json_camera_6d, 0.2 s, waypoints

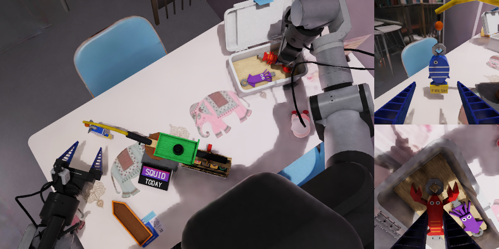R 322 -229 1006, 1 24 97, -29 93 -23, 26. L -305 70 880, 26 -88 40, 97 25 -6, 75. Camera 1014, 0 -24 -97
{"right": {"position": [0.322, -0.229, 1.006], "rotation": [0.957, 0.279, -0.078, -0.289, 0.930, -0.228], "gripper": 0.026}, "left": {"position": [-0.305, 0.070, 0.880], "rotation": [0.044, -0.398, -0.916, 0.965, 0.253, -0.064], "gripper": 0.075}}

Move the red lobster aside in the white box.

{"right": {"position": [0.331, -0.232, 1.028], "rotation": [0.922, 0.375, -0.095, -0.386, 0.895, -0.223], "gripper": 0.012}, "left": {"position": [-0.305, 0.070, 0.880], "rotation": [0.046, -0.397, -0.917, 0.965, 0.254, -0.061], "gripper": 0.075}}
